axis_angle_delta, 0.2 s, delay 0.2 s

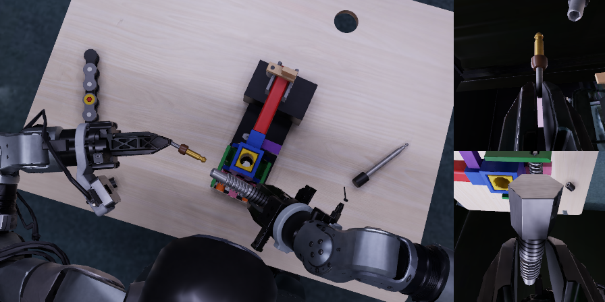R 190 -6 300, 28 57 -77, -96 21 -19, 20. L 214 133 356, 37 -93 2, 16 4 -99, 5. Camera 112 11 1082, 16 5 -99, 32 -95 0

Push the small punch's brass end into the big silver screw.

right position: 0.2 0.2 0.3; rotation: 0.79 -0.62 -0.06 1.0; gripper: 0.0
left position: -0.5 -0.2 -0.5; rotation: 0.93 -0.35 -0.03 9.6; gripper: 0.0
